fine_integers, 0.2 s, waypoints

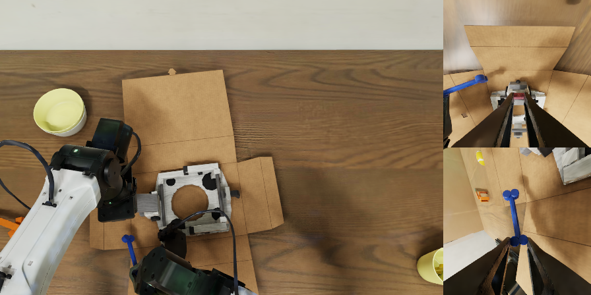R 173 167 71, 13 72 -69, -11 -68 -73, 27. L 315 203 88, 1 1 -100, 99 14 1, 17. Camera 151 3 818, 37 0 -93, 1 -100 0
17251,16712,7111,-23197,1883,-930,2733,31512,20325,8802,20564,23737,246,1749

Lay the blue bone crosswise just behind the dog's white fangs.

18893,17299,9462,-22725,1770,-2072,0,31524,20324,8797,20547,23748,234,0
